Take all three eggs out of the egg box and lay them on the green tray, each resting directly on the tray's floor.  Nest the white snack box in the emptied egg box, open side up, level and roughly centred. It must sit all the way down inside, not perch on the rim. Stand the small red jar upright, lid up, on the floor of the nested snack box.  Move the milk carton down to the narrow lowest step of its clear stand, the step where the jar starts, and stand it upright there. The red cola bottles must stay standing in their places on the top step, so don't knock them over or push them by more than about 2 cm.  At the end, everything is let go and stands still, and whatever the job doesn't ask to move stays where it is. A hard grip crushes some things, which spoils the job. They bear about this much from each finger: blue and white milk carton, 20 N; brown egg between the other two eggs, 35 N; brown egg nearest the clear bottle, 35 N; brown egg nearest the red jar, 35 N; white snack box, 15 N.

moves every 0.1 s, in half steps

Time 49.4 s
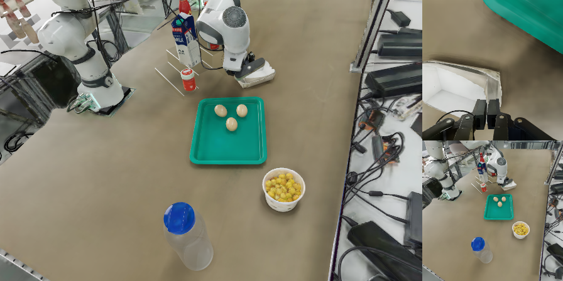C549 R513670487506589546411526462002e416535466

hold
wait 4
R502500499500500500514
R501498497500500500506
R499496498500500500505
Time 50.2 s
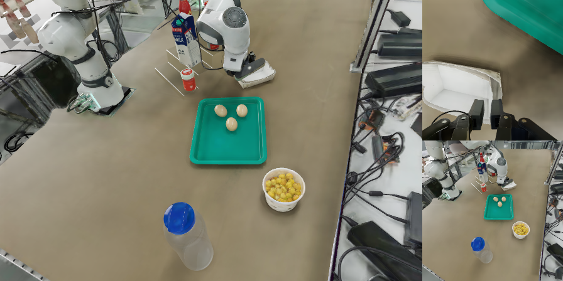C549 R513670486507589546411526463009e415534466

R499494498
R496470490
R495448480
R468440475496510505500
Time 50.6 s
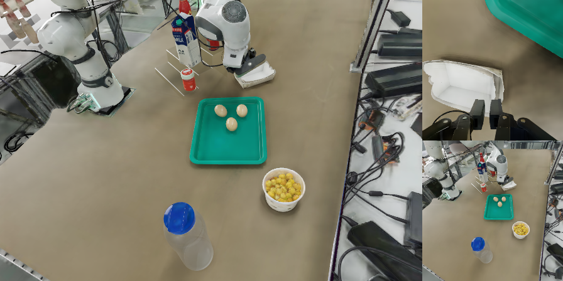C549 R513663483507588546410526464008e412531466

R446452477491518508500
R429470488489518509500
R433472487490518506500
R434474485493518507540
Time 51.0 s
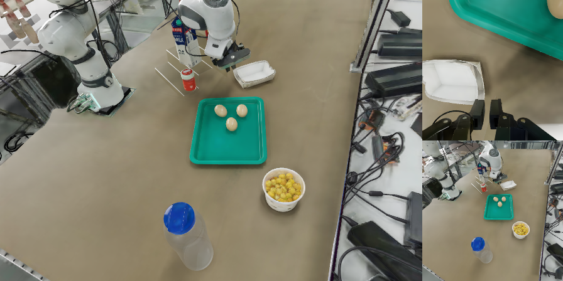C549 R500656480508591540405519475009e399523470

R434472485493518507540
R437466490493518507540
R439464489491518508540
R439464489493516507540
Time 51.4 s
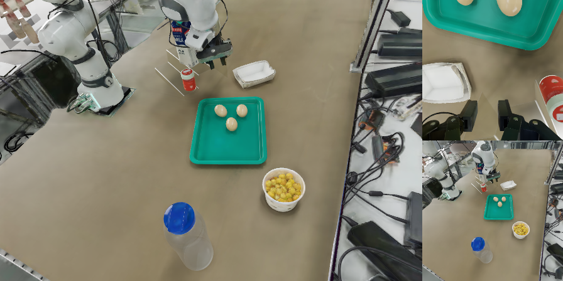C549 R488649478509594534402514487034e385517474

R437464490494516509534
R436466488494518509527
R433468487494518509520
R432474488494518509514
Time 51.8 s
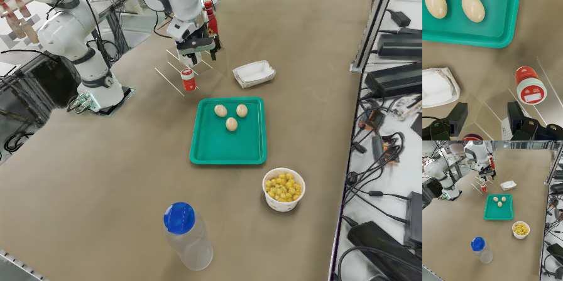C549 R476642476508595529400508500061e371514478

R433480487494516509507
R457488491496510505500
R464496494499508506500
R462502493499510506500
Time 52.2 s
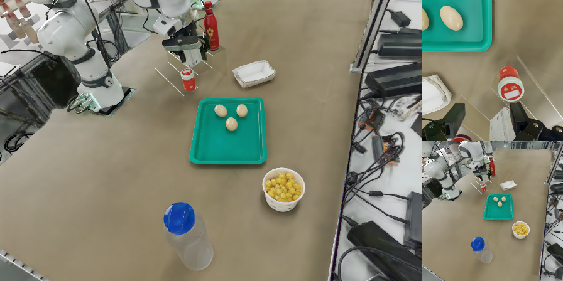C549 R467640474506596527400504508064e362513481

R459500490497510507500
R466496495498508504500
R476502499498506504500
R482508497
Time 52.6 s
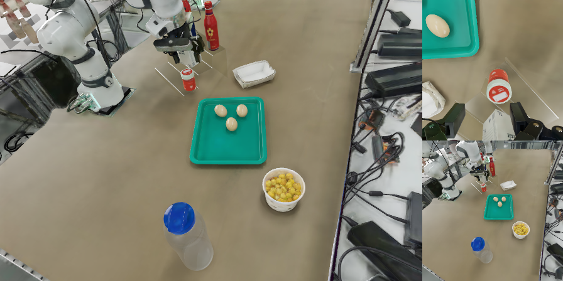C549 R461641473505597525401502513064e357513483

R483510499498504501500
R486508500498504501500
R486506500499504503500
R486506500
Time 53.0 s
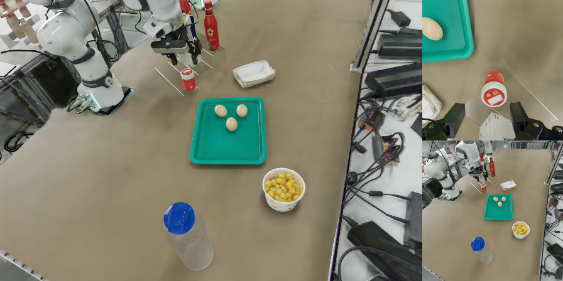C549 R459642473504597525401501515064e356514483

R486506500499504503500
R490502499
R496498500
hold
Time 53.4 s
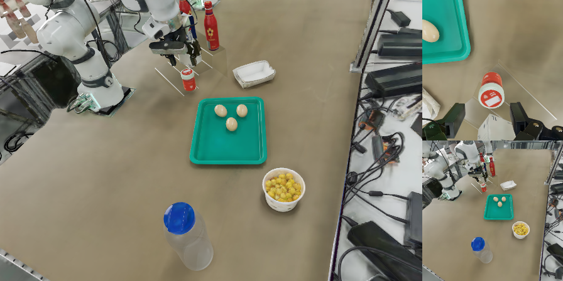C549 R457643473504597525401500517064e356514484

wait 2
R494516506506510499500
R493532511512520497500
R497542514516522495500
R503540517515520493500
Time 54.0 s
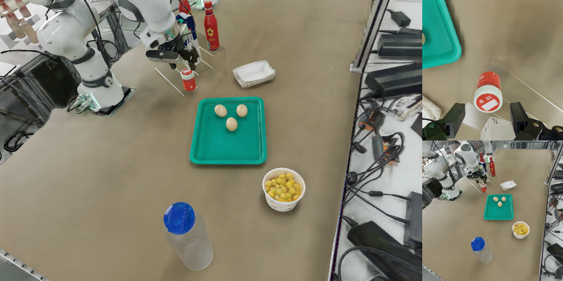C549 R456649475509594531405500530064e358513482

R509540518510512496500
R506546517503504498500
R508536514
R506522510
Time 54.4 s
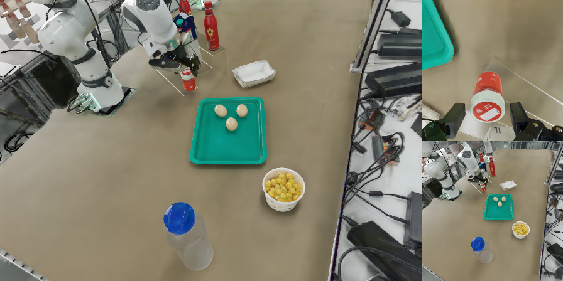C549 R457657478512593534406500533064e364513480

R504510507
R503508505
R502508503500500500481
R503504501500500500481
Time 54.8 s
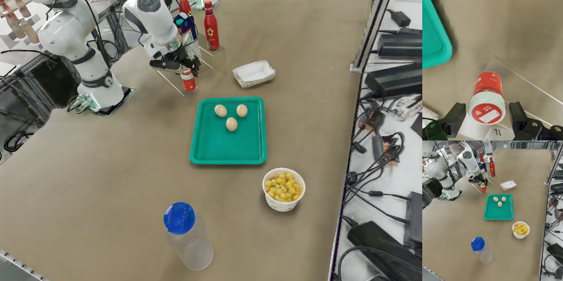C549 R457658478512593534406500534059e366513480

R503502501500500500483
R503502501500500500491
R501502502500500500493
R501502502500500500493
R496490493500500500493
R492478484
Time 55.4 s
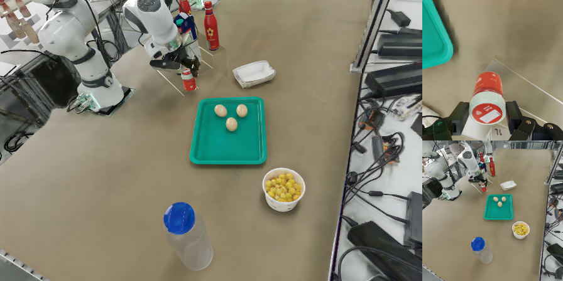C549 R457657478512593533406500534053e365513480

R487454475
R481440474
R486462485
R492490495
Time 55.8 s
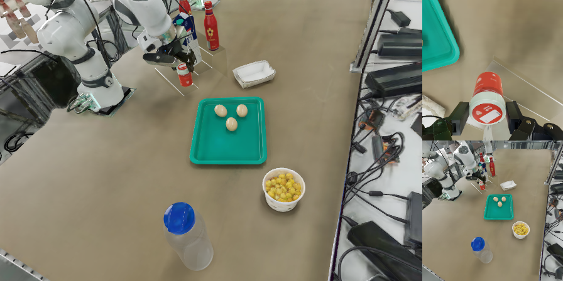C549 R455649474512593534406500534053e356514482

R498508501
hold
R502496499
R500496500
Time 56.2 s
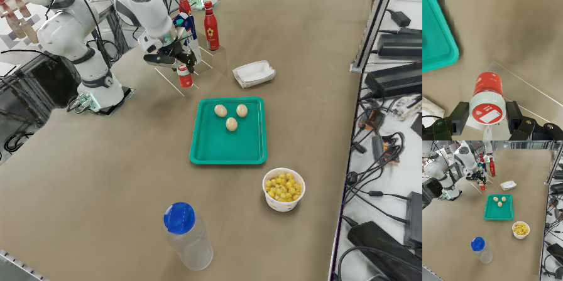C549 R455649474512593533406500533053e357513482

hold
hold
hold
hold
R514476492
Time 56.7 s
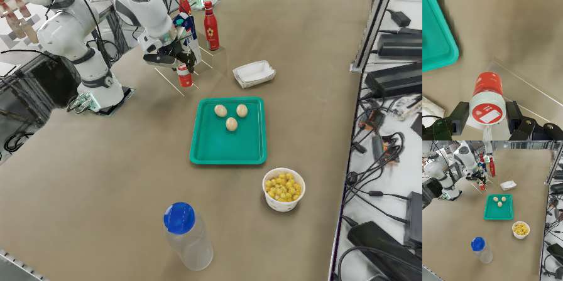C549 R456649474512593534406500534053e356513482

R529452482
R546422471
R549414469
R555410468
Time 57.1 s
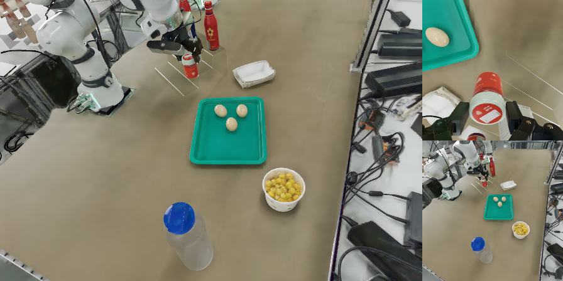C549 R465633468513593533406501534053e356514482

R556410470
R565416472
R569420474
R570444484
